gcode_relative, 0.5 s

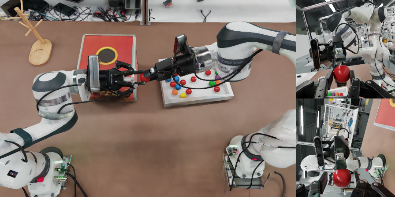R 238 -9 476, -19 97 -13, 18 -10 -98, 53. L 237 10 472, 1 -100 0, -98 -1 -18, 35. Camera -73 23 1027, 38 -5 -92, -9 -100 2

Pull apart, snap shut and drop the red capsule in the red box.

T1 G91 G1 X1.8 Y-12.9 Z-0.1 A2.9 B0.0 C-3.9 S51.7
T2 G91 G1 X1.2 Y0.0 Z0.0 A-0.1 B-0.2 C0.1 S0.2
